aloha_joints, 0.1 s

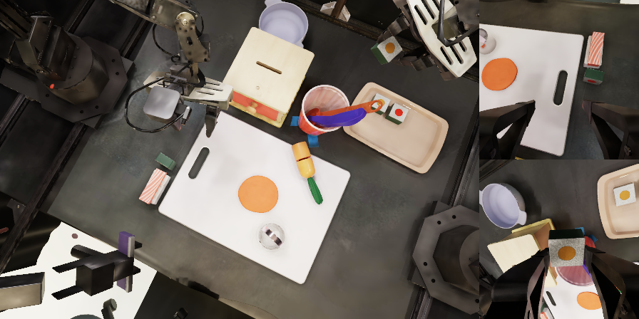R joints -38 -1 8 3 62 73, 246 -120 217, 18 31 -93, -33 -88 -35, 35. L joints 17 -4 34 -37 64 115, -16 148 124, -52 -19 -83, -19 98 -10, 57. Camera -137 -9 707, 18 8 -98, 43 -90 0
[0.295, -0.075, 0.591, -0.642, 1.123, 2.012, 0.98, -0.664, -0.021, 0.141, 0.054, 1.085, 1.283, 0.62]

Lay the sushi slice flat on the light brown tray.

[0.237, -0.088, 0.621, -0.573, 1.119, 1.985, 1.00, -0.724, 0.033, 0.103, 0.075, 1.121, 1.195, 0.00]
